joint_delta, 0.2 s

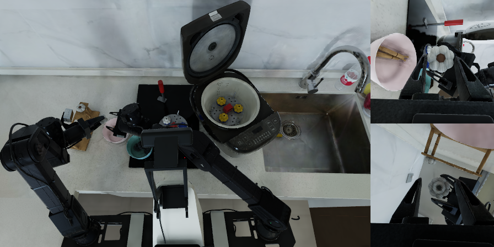R joints 59 150 -128 -9 0 141, 369 258 342, 40 83 -39, -90 27 -34, 51. L joints 20 105 -23 -73 -67 -57, 368 293 352, 61 -74 -27, 3 -32 95, 38. Camera 20 -43 1116, 39 0 -92, -3 -100 -1

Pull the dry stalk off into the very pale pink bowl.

R500500500500500500501 L478518517463516489462
